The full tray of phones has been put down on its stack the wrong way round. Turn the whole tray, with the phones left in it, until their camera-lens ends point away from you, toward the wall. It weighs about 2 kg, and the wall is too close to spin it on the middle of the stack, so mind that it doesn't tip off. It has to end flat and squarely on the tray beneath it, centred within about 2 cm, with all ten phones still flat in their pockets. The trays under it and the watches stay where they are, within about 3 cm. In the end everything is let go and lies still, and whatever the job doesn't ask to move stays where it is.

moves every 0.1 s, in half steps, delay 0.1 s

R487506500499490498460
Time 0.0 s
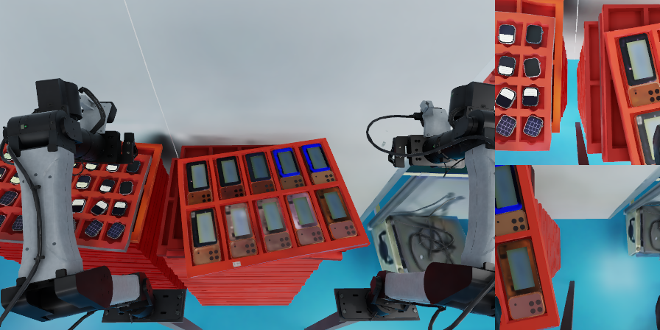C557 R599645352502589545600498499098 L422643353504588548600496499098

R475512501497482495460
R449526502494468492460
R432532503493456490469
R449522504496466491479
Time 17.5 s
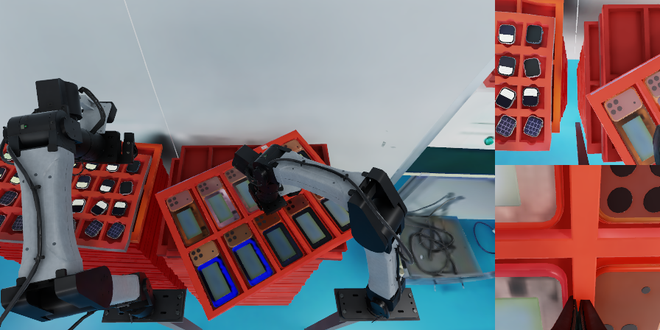C557 R514703345503600501550500413004 L422643353504588548600496499098

R502542494493500496498
R501522496
R506518495497500495497
R504518495497500495514
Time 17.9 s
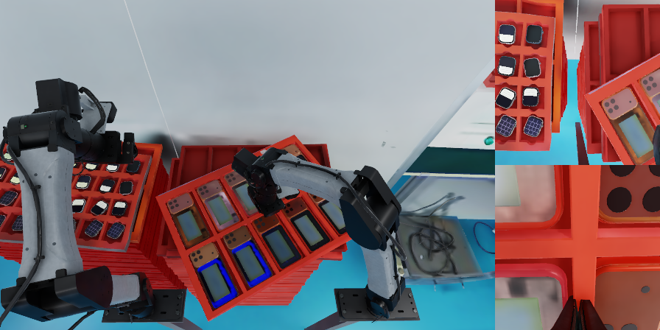C557 R514706345503600499549498413004 L422643353504588548600496499098

R504518495497500495507
R506518495497500495500
R512518493494502492500
R512518493496502493500
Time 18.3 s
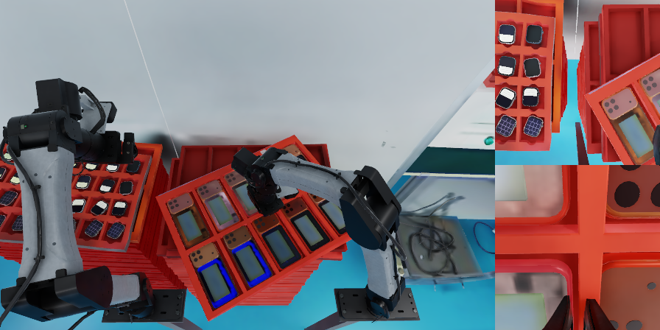C557 R513706345501600500549499413011 L422643353504588548600496499098

R512518493496500493500
R510518495496500493500
R510494501496500493500
R507470504496500493500
R499468502498490493500
R494474498499478496500
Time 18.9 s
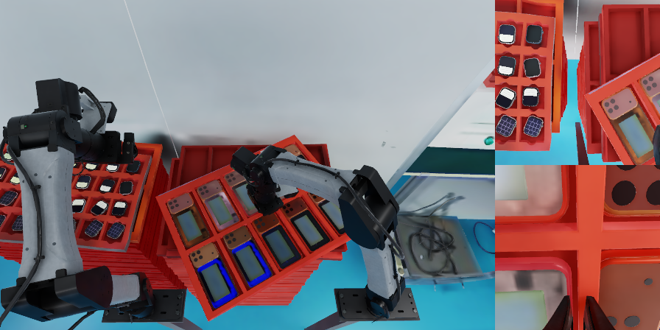C557 R511702347501600500549499413010 L422643353504588548600496499098

R503492488496472493500
R511504484495430488518
R511506484497390489518
R508506488497356489510
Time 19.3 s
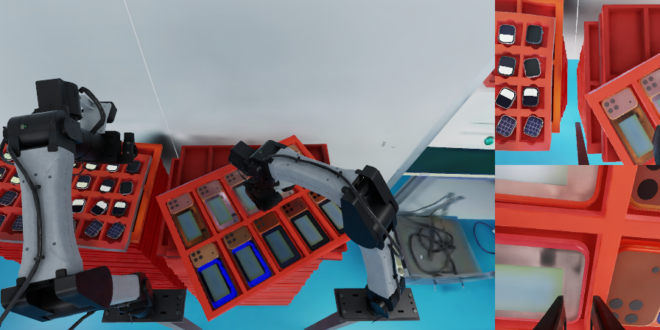C557 R511701347501600501568500427027 L422643353504588548600496499098

R508506488498338491500
R509506490498330491500
R509506490500324492500
R509504490500322492500
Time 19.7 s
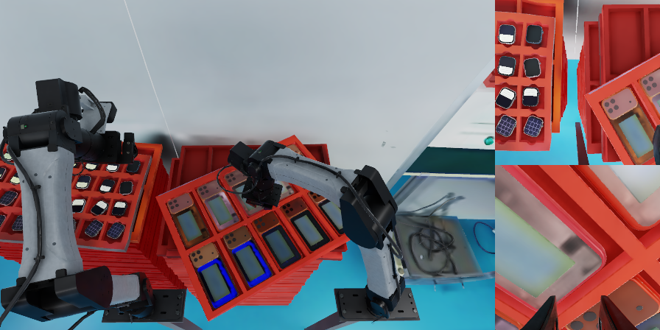C557 R510701347501600502600499493028 L422643353504588548600496499098

R507504490500322492500
R507506490498322493500
R508506488498322493500
R506506487498320493500
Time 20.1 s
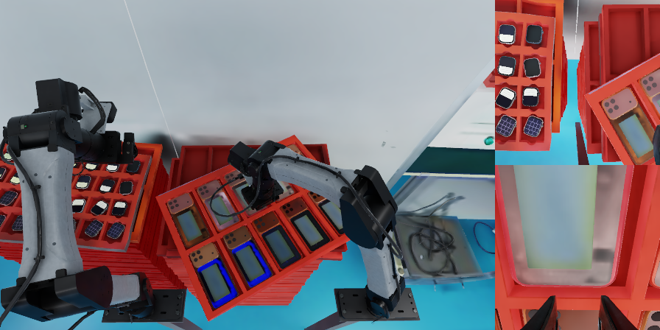C557 R511701347499600504573498569028 L422643353504588548600496499098

R506506487498320493500
R506506487497320495500
R506506487497320495500
R506506487497354495500
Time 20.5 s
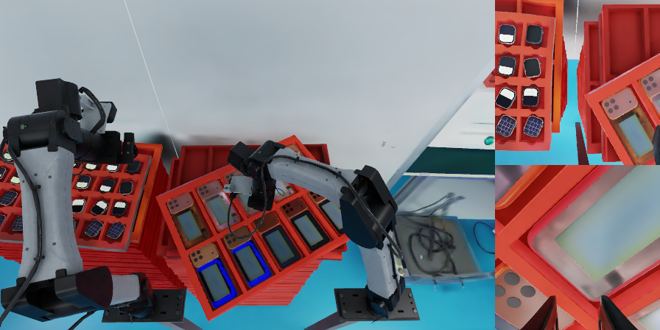C557 R511701347498600503498497600028 L422643353504588548600496499098

R504506487497388497500
R504506487495430496500
R505506485495458496500
R505504485495476496500
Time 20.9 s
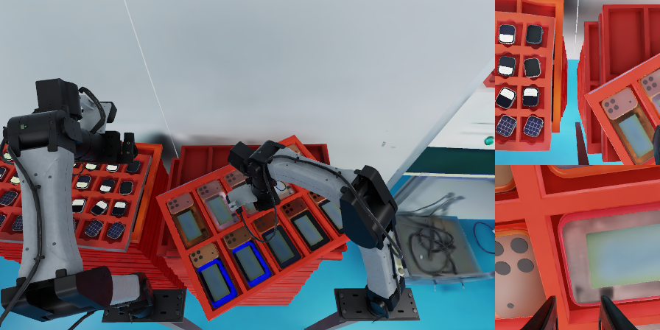C557 R511701347498600503457496590028 L422643353504588548600496499098

R505506485494484498500
R505506485494490498500
R505506485494492498500
R505504485494494498500
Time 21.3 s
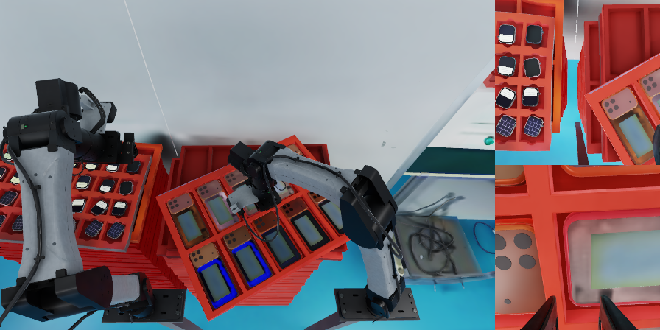C557 R512701347498600503453497588028 L422643353504588548600496499098

R502502486494496498500
R501500490
R502500492
R502500494
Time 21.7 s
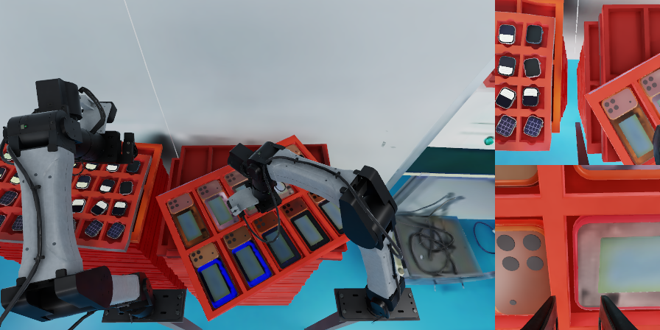C557 R512701345499600501451499587028 L422643353504588548600496499098

hold
hold
hold
hold
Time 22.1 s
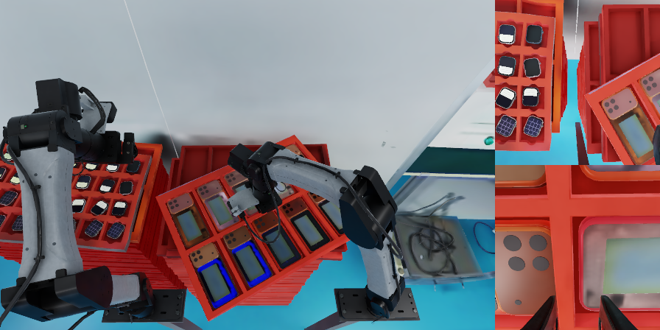C557 R512701345499600500451500587028 L422643353504588548600496499098

hold
R499504498
R496506493
R496508491
R495512494
R496514501
R496512505
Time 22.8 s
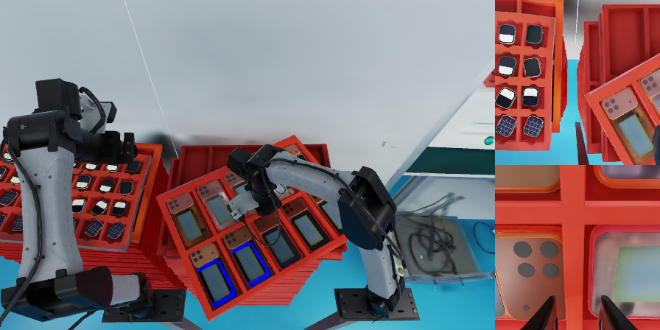C557 R512703343500600499450501587028 L422643353504588548600496499098

R496516505
R494518505
R494516505
R494516507
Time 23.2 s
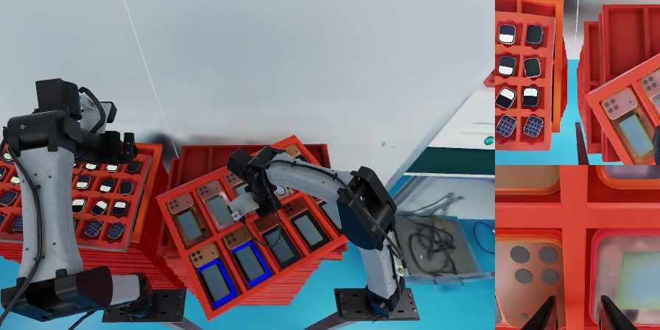C557 R512705343500600499450501587028 L422643353504588548600496499098

R494516507
R496518505
R497522503
R497522503
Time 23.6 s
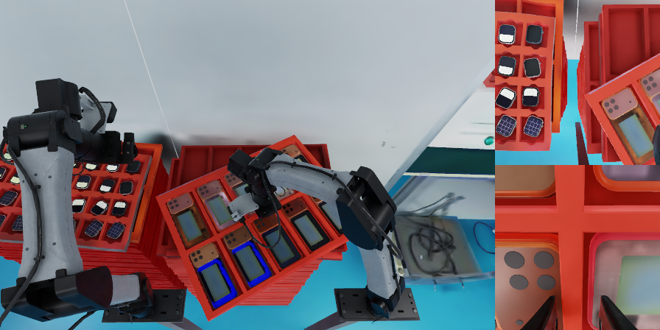C557 R512706343499600499450500587028 L422643353504588548600496499098

R496522505
R496526505
R500500500500500500500
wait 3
R498502501502500501486
R498502501502500501486
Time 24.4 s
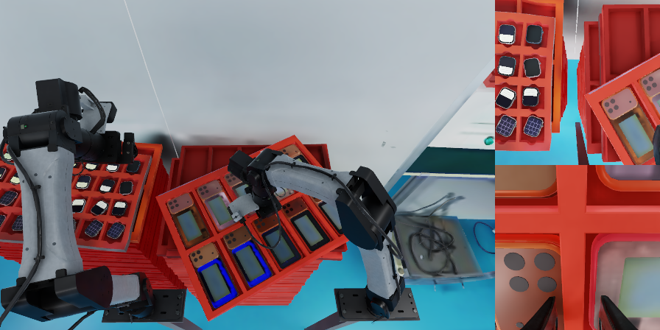C557 R513706343500600499450501587022 L422643353504588548600496499098

R499506504501500502492
R499510504
R499510504501500502486
R499510504501500502486
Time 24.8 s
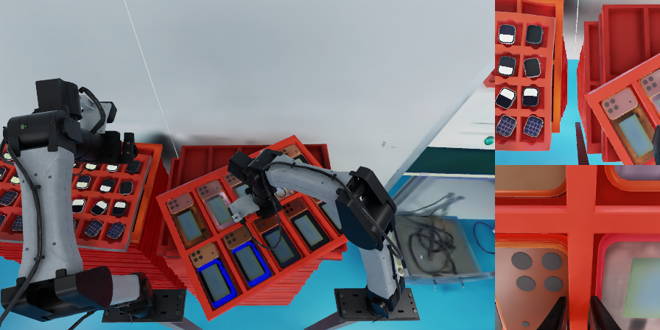C557 R512706343499600500450499587005 L422643353504588548600496499098

R502510501500502500495
R505510497
R505510497
R505510497
R497484503503500503498
R491460510508502509498
R491462510508502509498
R490462512508502509498
R490462512508500509498
R490462512508500509498
R490462512508500509498
R490462512508502509498
R490462512508502509498
R490464512508500509498
R491464510508500509498
R491464510508500509498
R491466510508500509498
R491466510508500509497
R491466510508500509497
R491468510506500508497
R491470510506500508498
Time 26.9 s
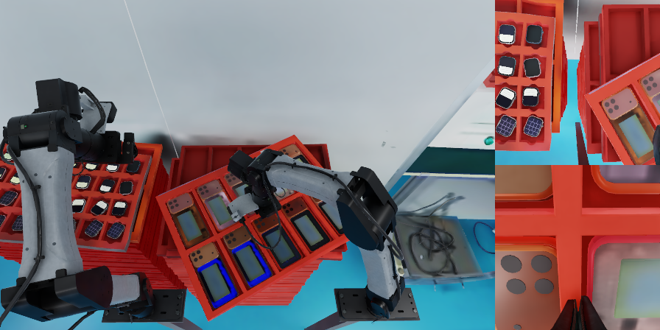C557 R512705343498600501450498587004 L422643353504588548600496499098

R489474509507500506497
R490482507505500506497
R491492508
R496500505
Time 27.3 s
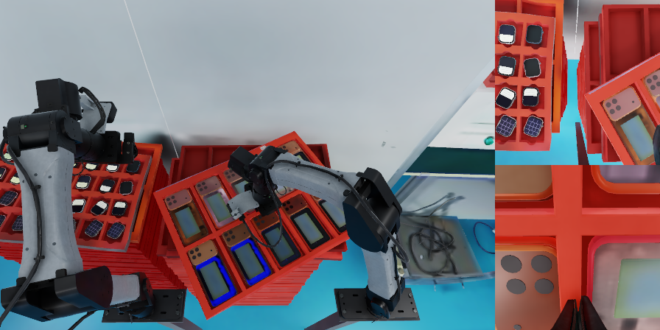C557 R511701344496600503451495587004 L422643353504588548600496499098

R498506501
R498506501
R502494499498506499497
R505482497499512498497
R502476507497522497497
R499472518497532497497
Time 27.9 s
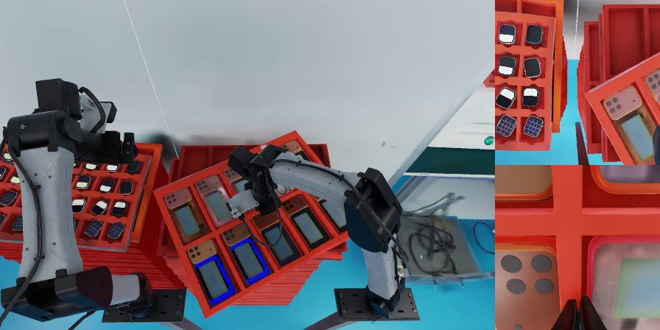C557 R511699344496600502453496588004 L422643353504588548600496499098

R496482536497542497497
R494500550495548496497
R497532560492552493498
R502562563488554490497
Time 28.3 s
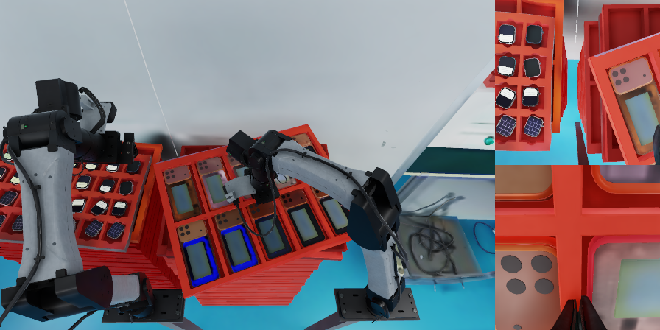C557 R509689351492599507471491595004 L422643353504588548600496499098

R504578557487548488497
R504580551487542488497
R502572542490530491498
R498562535492520493497
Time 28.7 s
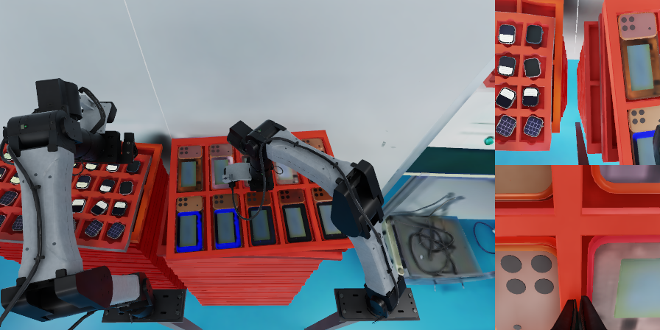C557 R509696360497600504493496600004 L422643353504588548600496499098

R497552524493512494498
R496552513495506494497
R499558504493502494498
R502562499493502494498
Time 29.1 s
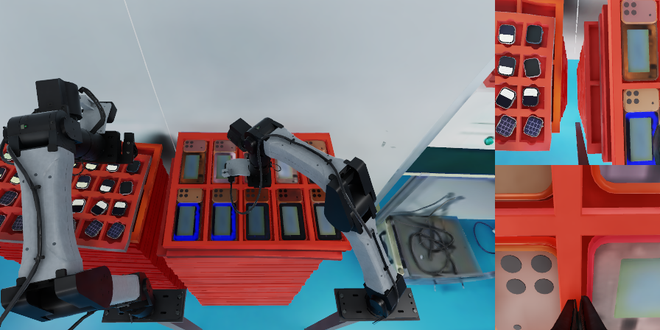C557 R508698363496600505497495600004 L422643353504588548600496499098

R502562499492502491498
R503568497492502491498
R506572495490502491498
R507576496490502491498
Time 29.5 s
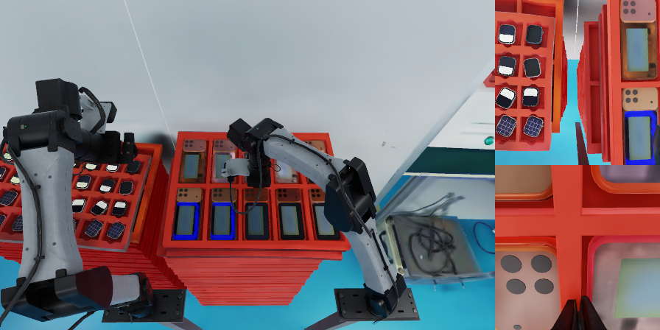C557 R508699363496600505498495600004 L422643353504588548600496499098

R508582494490502491497
R508578494490502491498
R508572494490502491497
R506564493490502491498
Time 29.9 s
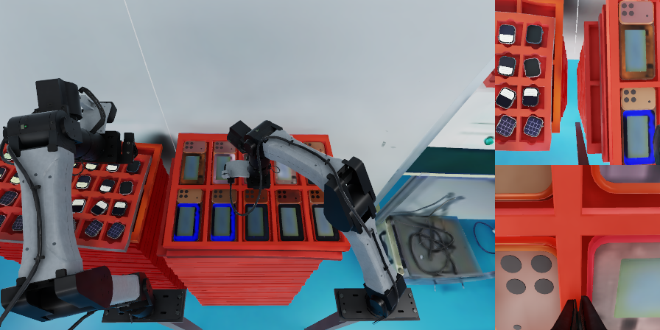C557 R508701363496600505498495600004 L422643353504588548600496499098

R506560493492500491498
R506560493492502491498
R508560494492502491498
R508556494492502491498
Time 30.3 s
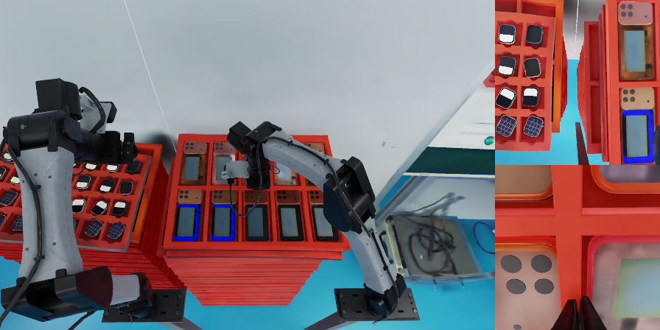C557 R508703363496600505498495600004 L422643353504588548600496499098

R509542492492500491497
R508522494495500494497
R509522492495500494514
R508522494495500494507
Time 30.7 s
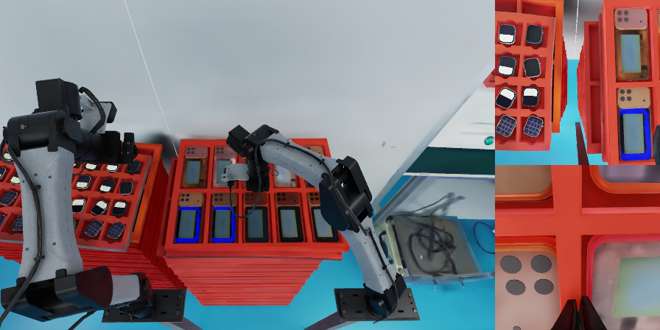C557 R508706363497600504498496600006 L422643353504588548600496499098

R507522492493500494505
R512526487492500493500
R512526487492500491500
R512526487492500491500
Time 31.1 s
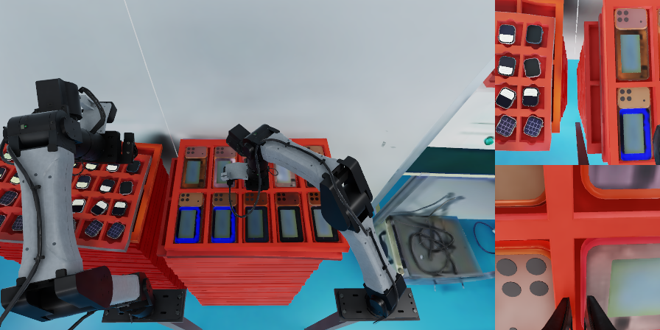C557 R507705364496600505498495600011 L422643353504588548600496499098

R512526487492500493500
R511500491492500493500
R509476490493500494500
R518450482493500494506
R524432474495500496505
R542424456495500496532
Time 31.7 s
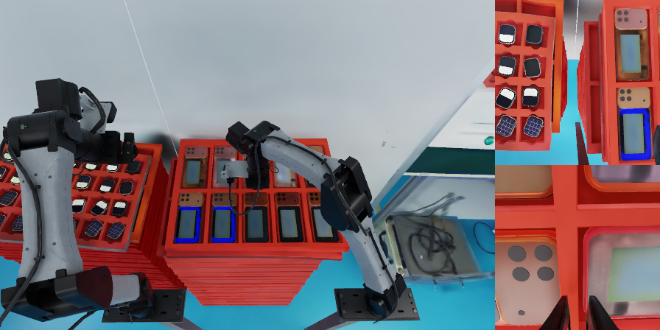C557 R509701363499600502498498600016 L422643353504588548600496499098

R554408445498500499530
R557402440501500502515
R557412440
R545442455
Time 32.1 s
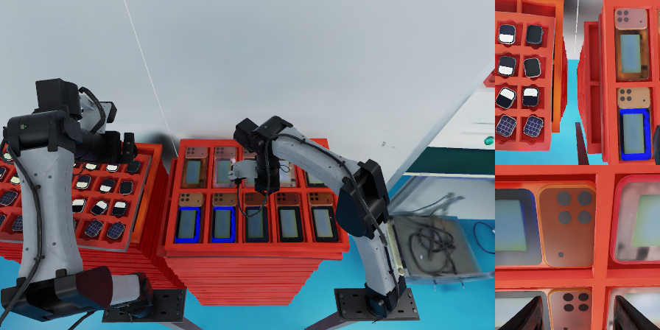C557 R516688355498600503498497600045 L422643353504588548600496499098

R534466464
R519484478
R512490487
R509488492
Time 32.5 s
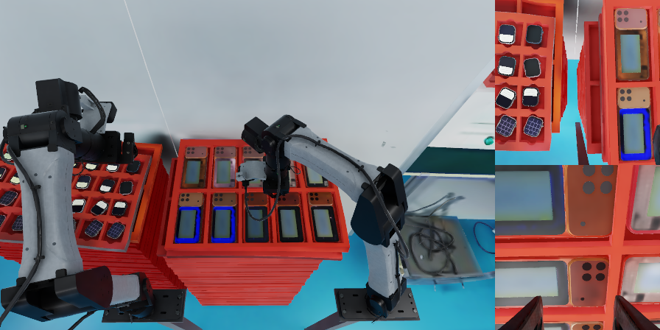C557 R520685351499600502498498600045 L422643353504588548600496499098

R507488492
R507488492
R506488493
R506488493
R504490495
R503496497
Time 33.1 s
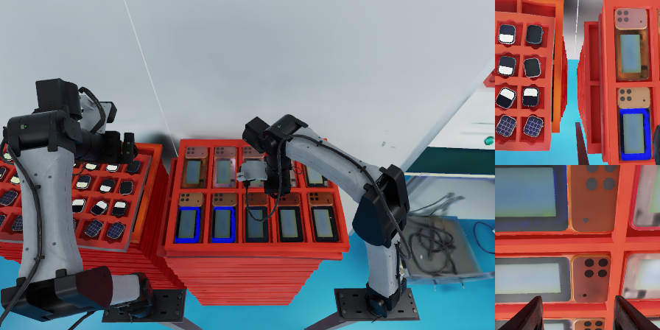C557 R520684351499600502498498600045 L422643353504588548600496499098

hold
hold
hold
hold
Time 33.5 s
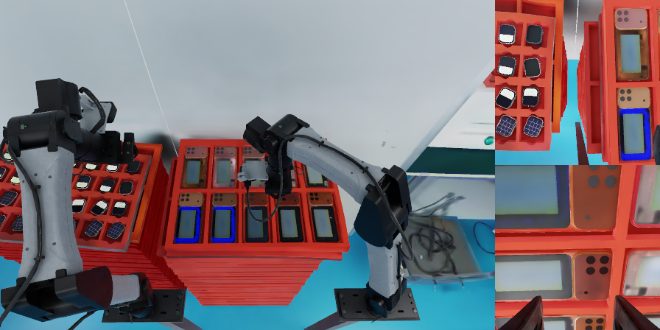C557 R521684350499600502498498600045 L422643353504588548600496499098

hold
hold
hold
hold
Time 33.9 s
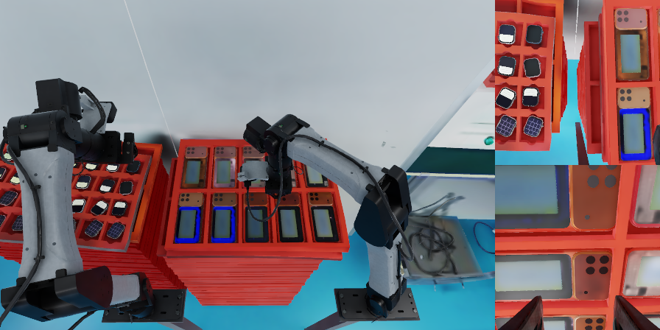C557 R521684350499600502498498600045 L422643353504588548600496499098

hold
hold
hold
hold
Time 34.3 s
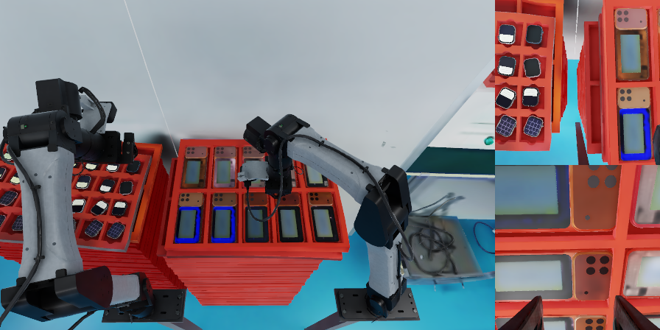C557 R521684350499600502498498600045 L422643353504588548600496499098

hold
hold
hold
hold
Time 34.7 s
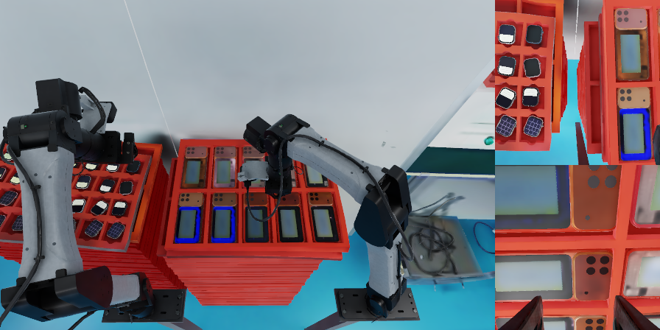C557 R521684350499600502498498600045 L422643353504588548600496499098

done
